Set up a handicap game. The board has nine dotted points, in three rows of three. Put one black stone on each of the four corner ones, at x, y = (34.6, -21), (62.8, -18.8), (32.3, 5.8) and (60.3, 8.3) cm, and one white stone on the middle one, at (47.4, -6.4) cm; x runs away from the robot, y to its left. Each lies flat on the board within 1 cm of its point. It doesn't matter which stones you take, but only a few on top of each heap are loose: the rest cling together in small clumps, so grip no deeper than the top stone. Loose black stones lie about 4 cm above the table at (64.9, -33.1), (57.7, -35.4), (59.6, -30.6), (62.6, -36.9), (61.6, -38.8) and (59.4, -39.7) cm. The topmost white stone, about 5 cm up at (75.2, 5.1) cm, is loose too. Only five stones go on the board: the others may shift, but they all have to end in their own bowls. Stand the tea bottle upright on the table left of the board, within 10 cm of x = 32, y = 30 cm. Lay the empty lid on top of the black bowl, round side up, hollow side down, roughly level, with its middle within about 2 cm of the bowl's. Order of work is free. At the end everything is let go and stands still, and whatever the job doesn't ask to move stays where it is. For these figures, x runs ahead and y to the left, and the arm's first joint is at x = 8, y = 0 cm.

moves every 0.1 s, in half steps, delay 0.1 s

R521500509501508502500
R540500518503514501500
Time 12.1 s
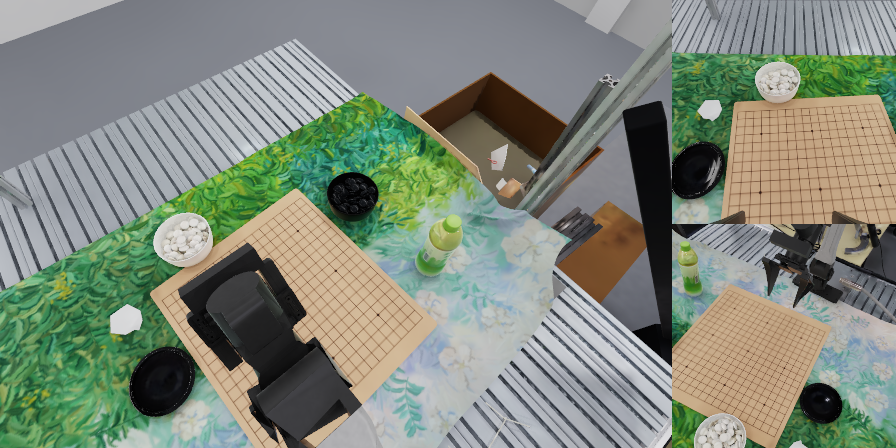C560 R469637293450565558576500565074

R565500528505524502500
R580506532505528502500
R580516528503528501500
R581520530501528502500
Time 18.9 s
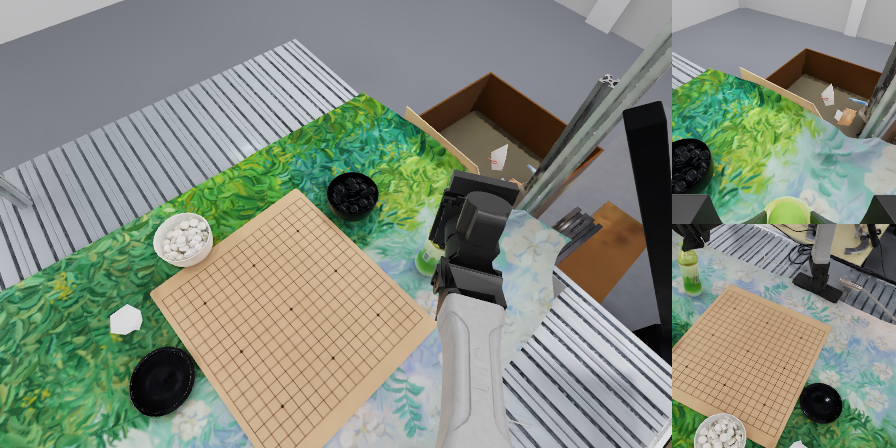C560 R558648341523548585597500474032

R499502498497500499491
R499502498497500499491
R499502498497500499491
R501492497
R501482497
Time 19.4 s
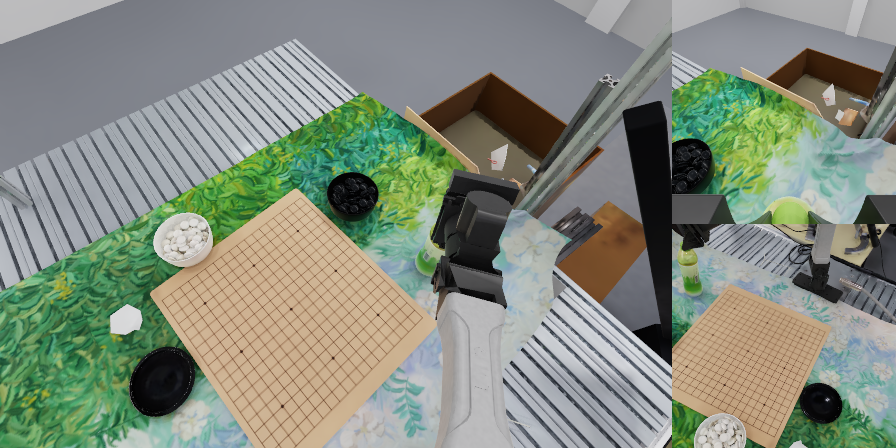C560 R558648341522548585597500474028

R501464497
R499448498
R500436500
R502426504509500496490
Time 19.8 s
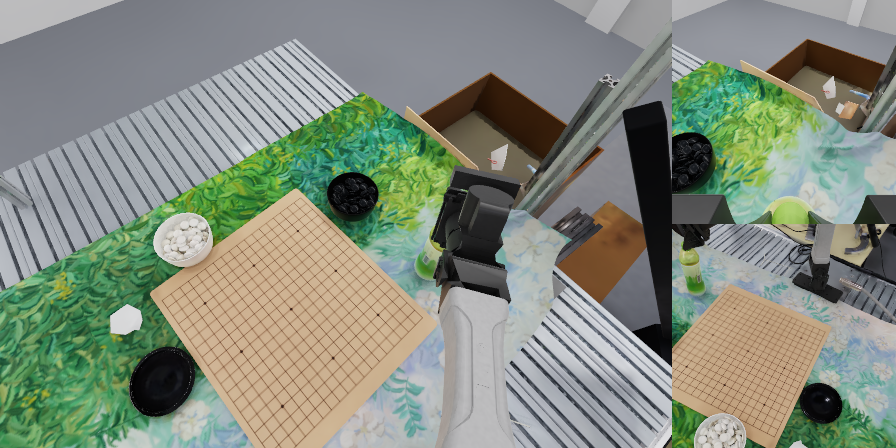C560 R557647340522553582597500474028

R504428509516500496490
R503432514519500494490
R505436517521500494490
R506434519521500494490
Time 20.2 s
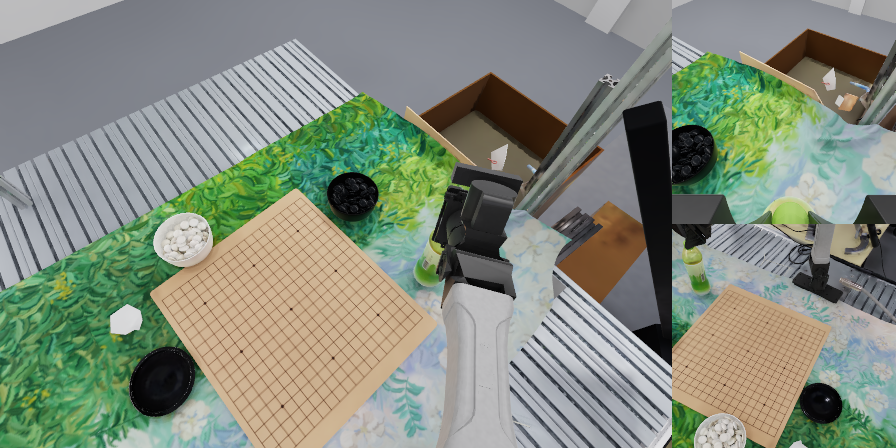C560 R557647339521557579597501474028

R506432521523500493490
R506430521523500493490
R506434521523500493490
R505442517521500494490
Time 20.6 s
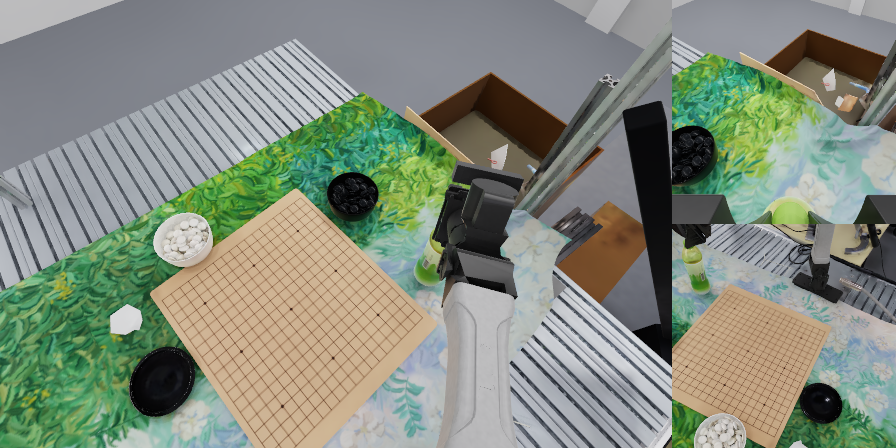C560 R557645339521556580597501474028

R503452514517500493490
R501462508513500495490
R502470506511500495490
R503480503507500497490
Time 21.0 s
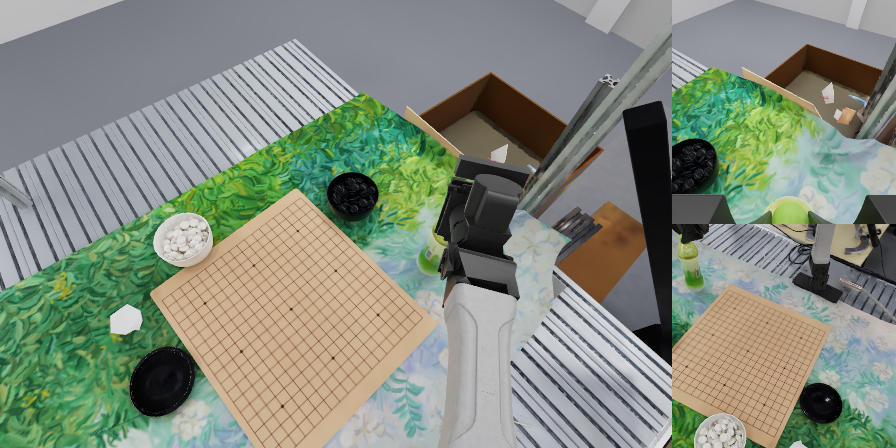C560 R557640341522551583597500474028

R503492501
hold
R499508498
R499508498
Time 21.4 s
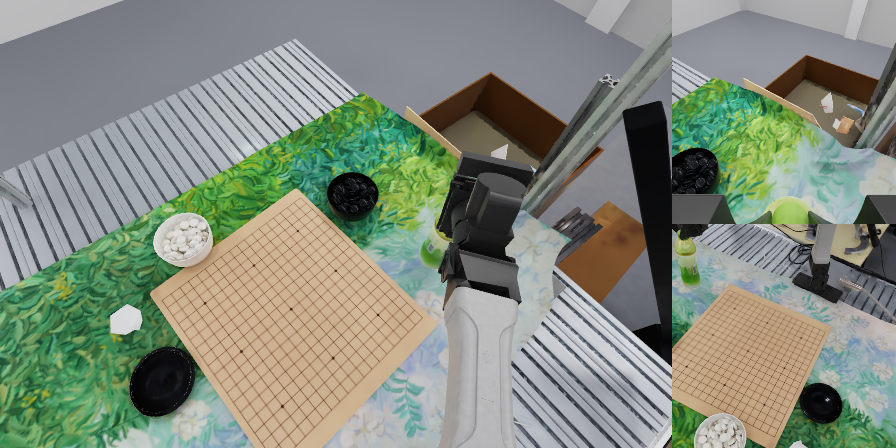C560 R558637341522548585597500474028

R499508498
R499508498
R499508498
R501508497
R501508497
R499508498
R499508498
R499508498
R499508498
R479508496496494502490
R458506491496490502490
R432506487496484502490
R408506481498478501490
R410506476496478502490
R411506473496478502490
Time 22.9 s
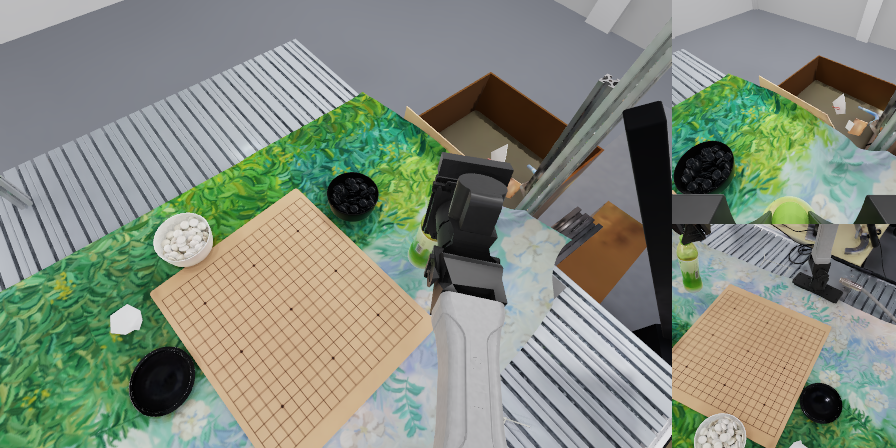C560 R548637341516547586598499482028

R416506474496478502490
R411510471496478502490
R427514475496482502490
R427516474494480502490
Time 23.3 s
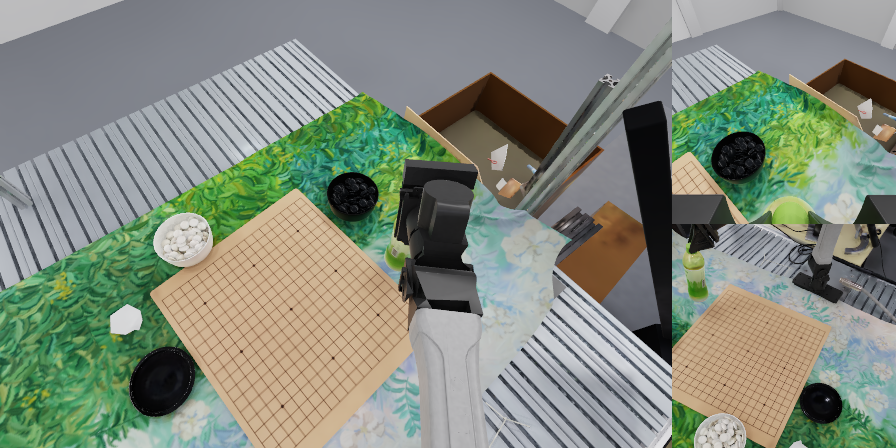C560 R535636339506547588600499493028

R425516470494480502490
R415514465494478502490
R427514469494482502490
R426514467494480502490
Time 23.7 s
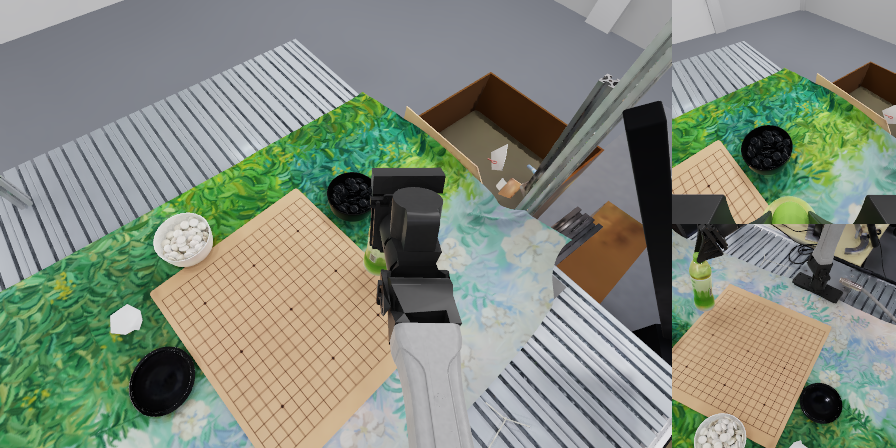C560 R523635336497547588600500504028

R428514467494480500490
R419518459494478500490
R432518465494482500490
R432518461494482500490
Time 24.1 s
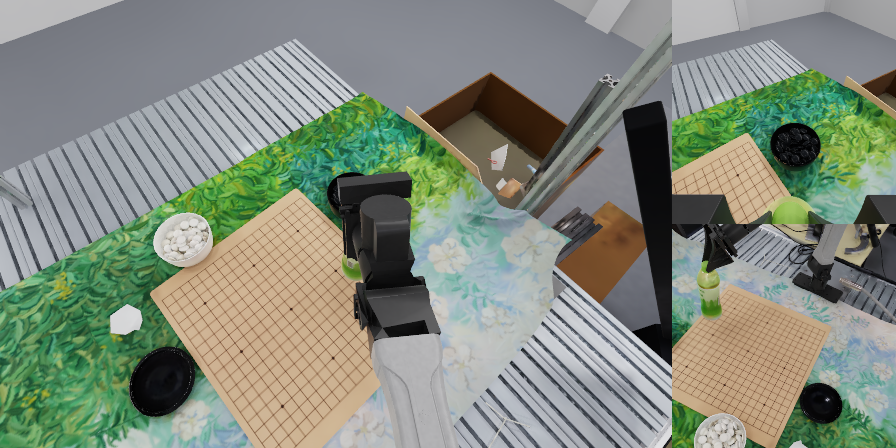C560 R511635332486546588599500516028

R432518461494480500490
R424518455494478500490
R436518459494482500490
R437520456494480500490
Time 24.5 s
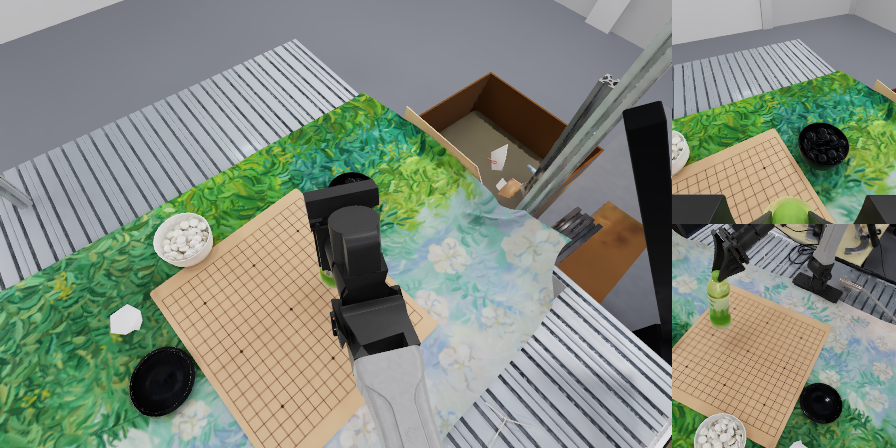C560 R499634328476546585596500527028

R437520452494480500490
R428520445494478500490
R438520454493480499490
R442520452493480499490
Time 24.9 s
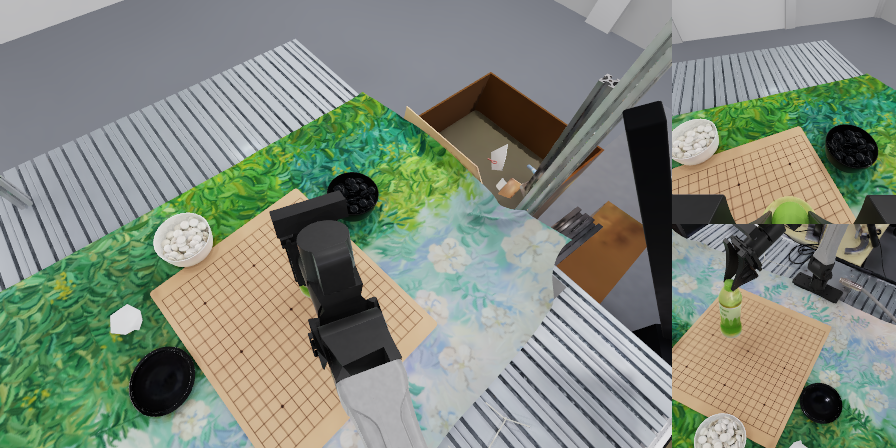C560 R488634322467546582593499538028

R443520450493480499490
R435520440493478499490
R444520447493480499490
R445520445493480499490
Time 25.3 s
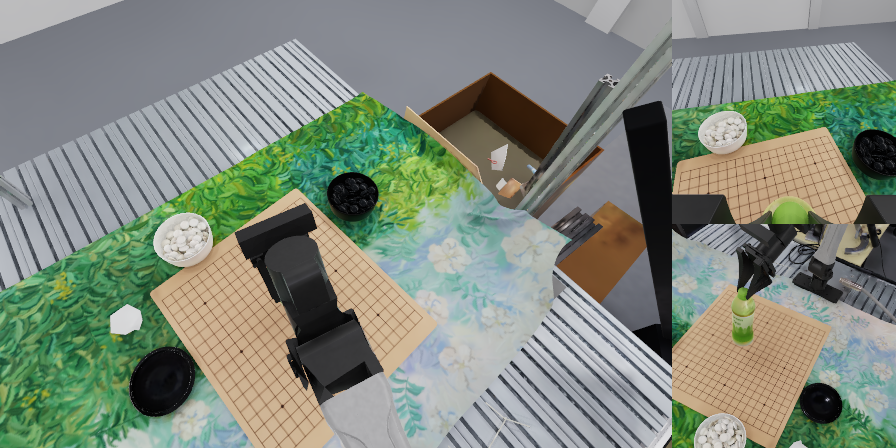C560 R477634315457546578588499548028

R448522441493480499490
R441524433493476499490
R451524444493480499490
R453524442493480499490
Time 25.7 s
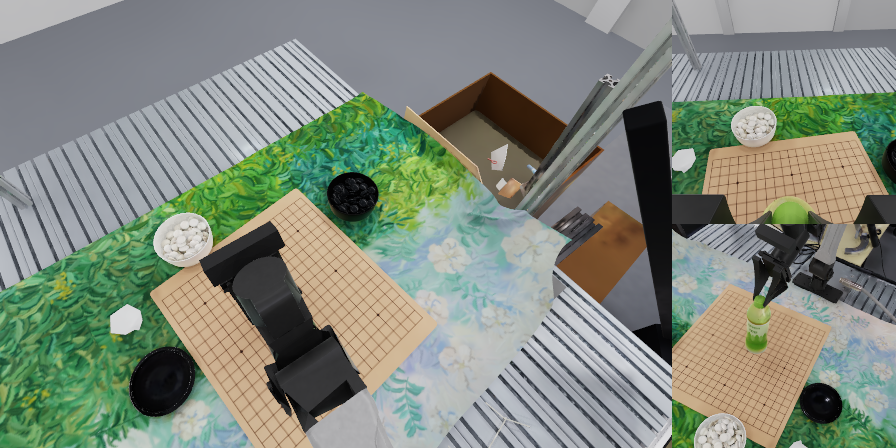C560 R468634307448546572581499559028

R454522439493480499490
R447522429495476498490
R456520440495480498490
R460520439495480498490
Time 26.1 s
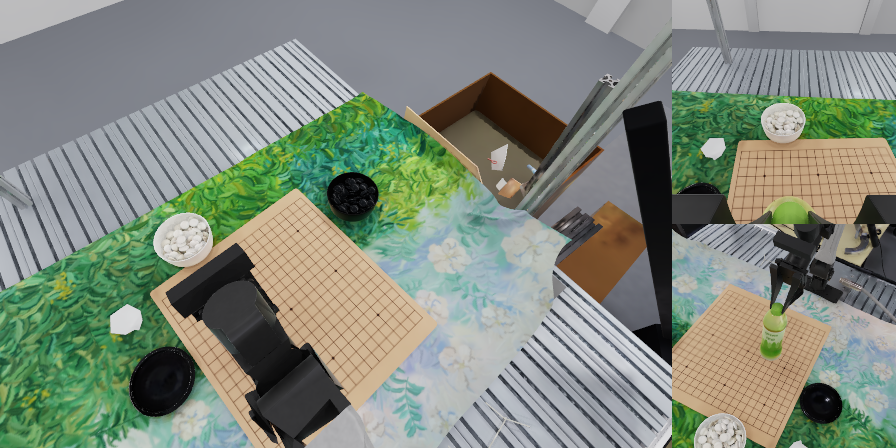C560 R459634298439546565573499568028

R459522435492480497490
R454522424494476496490
R463522435494480496490
R467522434494480496490
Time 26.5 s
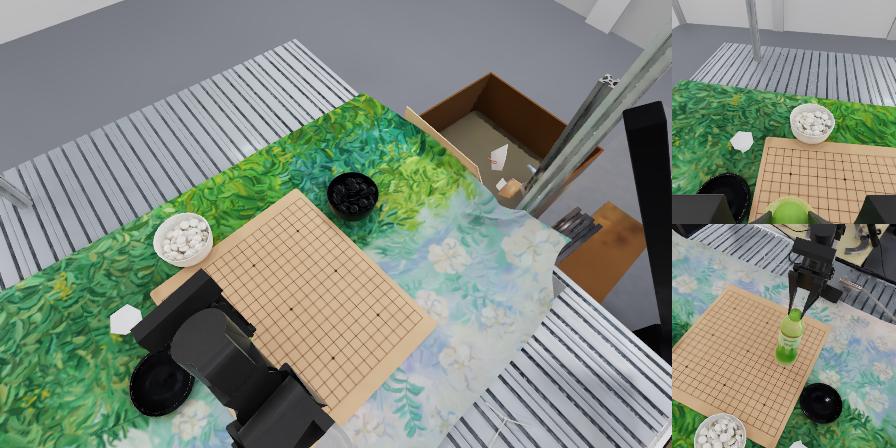C560 R450634288432546557564499577028

R468522431492480497490
R462524423494476496490
R469524433494480496490
R472524431494480496490
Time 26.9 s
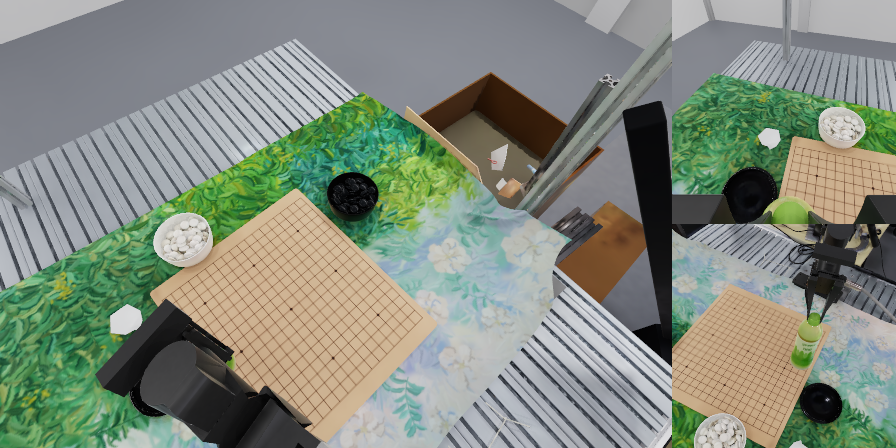C560 R444634278425546548554499584028

R473524429494478496490
R469522418494476496490
R474522431494480496490
R476522430494480496490
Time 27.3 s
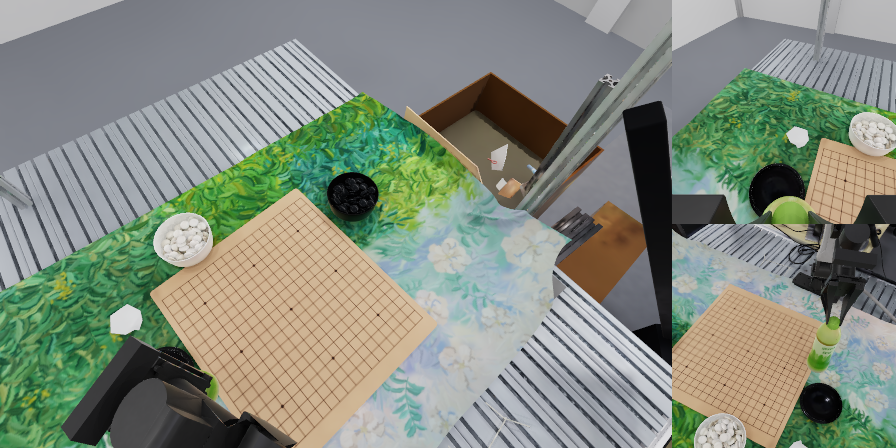C560 R438634267420546538542499591028

R479522427494480496490
R475522417496476495490
R480522428496480495490
R484524429495480493490
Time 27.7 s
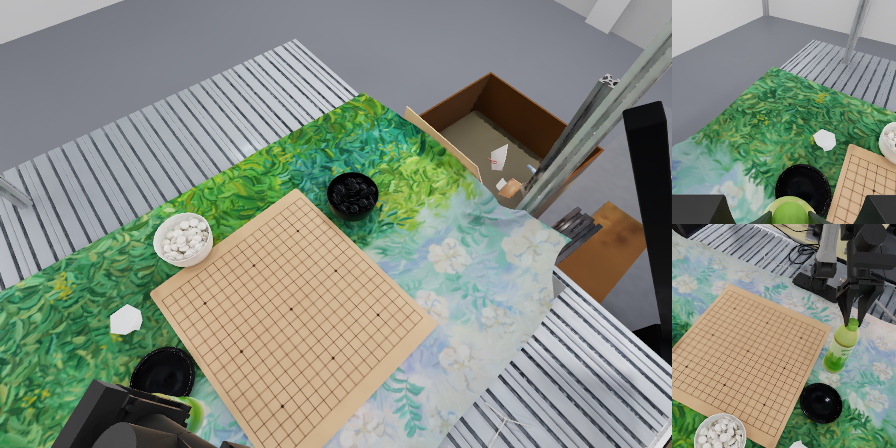C560 R433634255416546528530498595028

R485524426495478493490
R483524416495476493490
R486524428495480493490
R486528428495480493490
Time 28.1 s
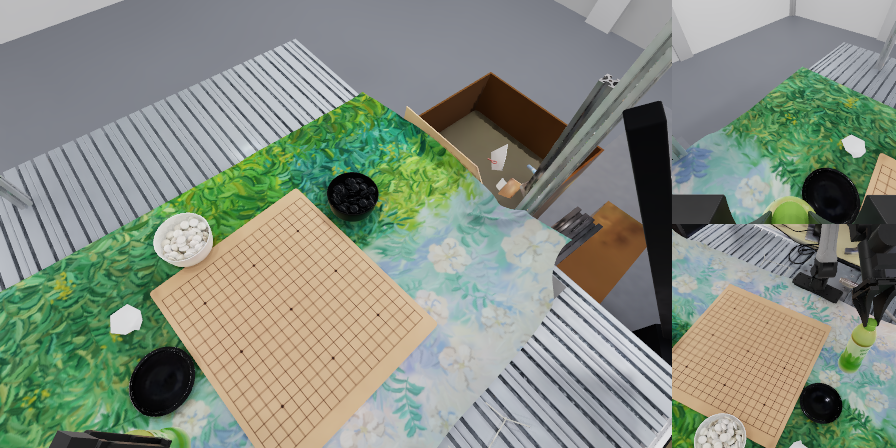C560 R430634243413546516518498598028

R484532429495480493490
R483534425495478493490
R486534443495484493490
R486548460496490495490
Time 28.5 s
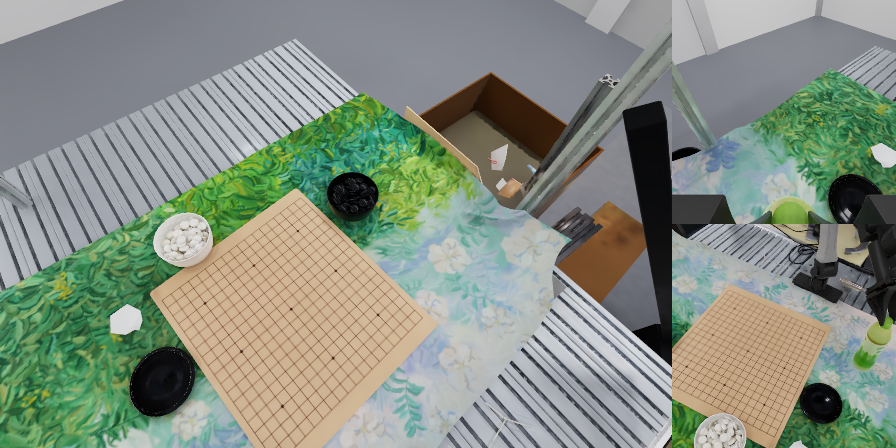C560 R428635232412546506506499600028

R487556473496494495490
R487556477496496495490
R488552481496496495490
R487544488
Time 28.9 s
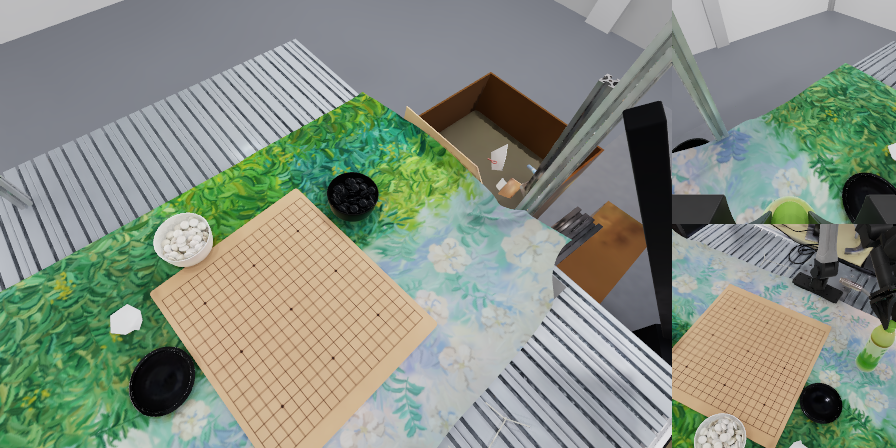C560 R427640228413548502501499600028

R488536492
R488536492
R488536492
R491532493
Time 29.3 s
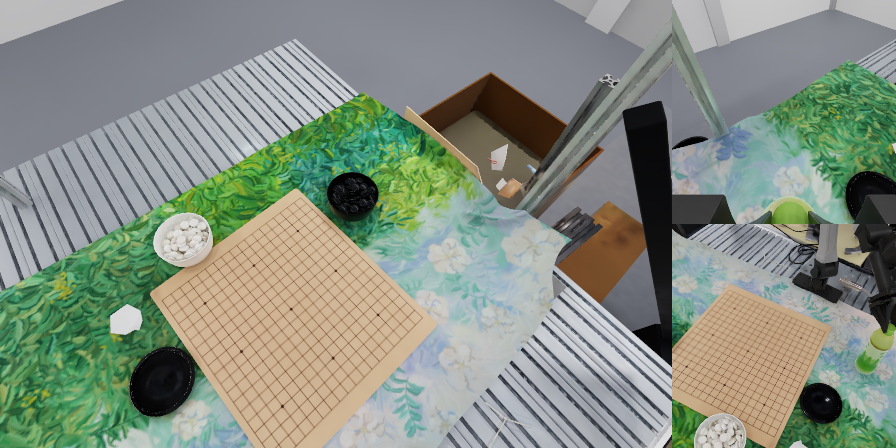C560 R427643228412548501501499600028

R491532493
R493532492
R493532492
R493534492
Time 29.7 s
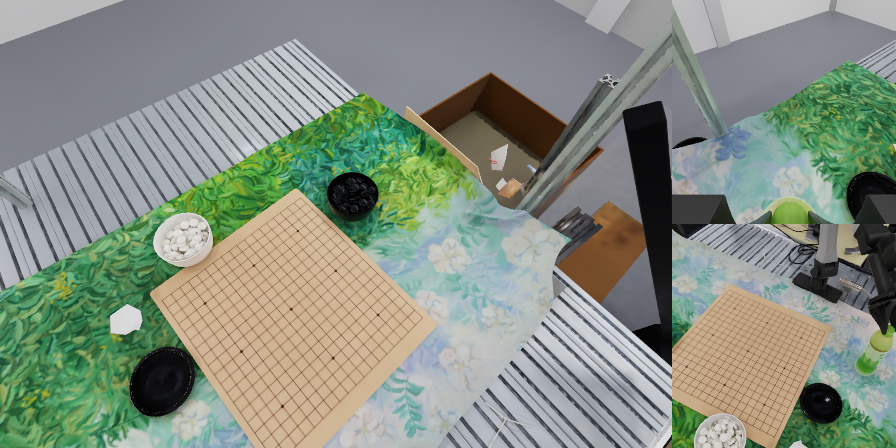C560 R427644228412548501501499600028

R493532492
R493530492
R493528492
R493528492
